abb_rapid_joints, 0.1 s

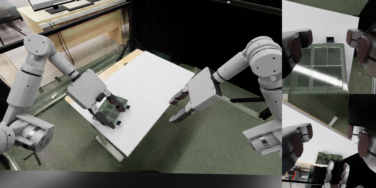R joints 147 -76 53 102 68 -110 -21, 460 -177 90, 5 41 -91, -99 11 0, 101. L joints -125 -87 113 -99 -63 116 57, 418 124 75, -25 -58 -78, -92 40 0, 99. Torso joints 183. Base. Head 0 50. Camera 60 -1 717, 64 0 -77, 1 -100 1
T_ROB_R: MoveAbsJ [147.4,-76.4,52.8,101.9,67.6,-110.4,-20.6], vmax, fine, tool0;
T_ROB_R: g_MoveTo 101.0;
T_ROB_L: MoveAbsJ [-125.3,-87.4,112.6,-98.6,-63.5,116.4,57.2], vmax, fine, tool0;
T_ROB_L: g_MoveTo 98.7;
Set_torso [183.2];
Set_base [0.0,0.0,0.0];
Set_head [0.0,50.0];

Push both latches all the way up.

T_ROB_R: MoveAbsJ [148.0,-80.8,48.6,102.4,63.9,-110.4,-12.5], vmax, fine, tool0;
T_ROB_L: MoveAbsJ [-129.3,-86.1,114.1,-95.8,-61.8,117.9,57.3], vmax, fine, tool0;
T_ROB_L: g_MoveTo 100.6;
Set_base [0.0,-0.1,-0.1];
Set_head [0.0,49.8];
